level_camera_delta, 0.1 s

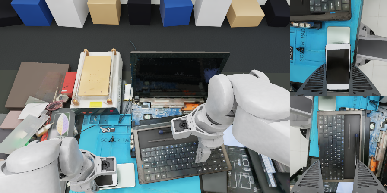R 160 617 163, 1 100 0, -14 0 99, 107. L -172 697 69, 0 100 0, 10 0 -100, 72. Camera 752, 0 88 48, 100 0 0

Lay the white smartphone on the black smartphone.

R500500500500500500502 L507502501500500500488
